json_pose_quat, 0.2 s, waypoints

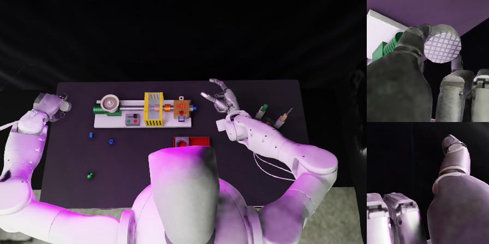R 561 -95 180, 43 90 -3, -78 38 50, 94, tips -64 -40 200, -64 -153 199, -28 -77 98, -6 -78 91, 12 -85 82. L 526 513 133, 33 6 -94, 94 -5 33, 43, tips -50 71 198, -50 125 198, -26 79 99, -6 81 93, 13 87 83. Camera 22 17 1262, 35 -1 -94, -3 -100 0
{"right": {"position": [0.561, -0.095, 0.180], "rotation": [0.473, -0.214, 0.684, 0.512], "gripper": 0.094, "thumb": [-0.064, -0.040, 0.200], "index": [-0.064, -0.153, 0.199], "middle": [-0.028, -0.077, 0.098], "ring": [-0.006, -0.078, 0.091], "little": [0.012, -0.085, 0.082]}, "left": {"position": [0.526, 0.513, 0.133], "rotation": [0.095, 0.710, 0.683, 0.143], "gripper": 0.043, "thumb": [-0.050, 0.071, 0.198], "index": [-0.050, 0.125, 0.198], "middle": [-0.026, 0.079, 0.099], "ring": [-0.006, 0.081, 0.093], "little": [0.013, 0.087, 0.083]}}

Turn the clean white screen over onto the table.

{"left": {"position": [0.524, 0.522, 0.190], "rotation": [0.182, 0.693, 0.674, 0.181], "gripper": 0.027}}
